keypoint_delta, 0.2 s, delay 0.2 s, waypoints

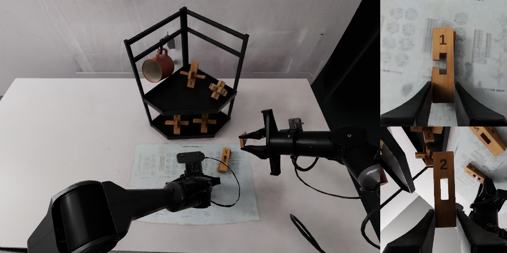R 146 496 292, -71 60 37, 17 66 -73, 24. L -2 688 261, -7 87 48, 99 2 11, 24. Camera 715, -1 82 57, 100 1 0

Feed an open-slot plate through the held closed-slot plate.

R448485480481506449501499495 L442446495570477498599485529
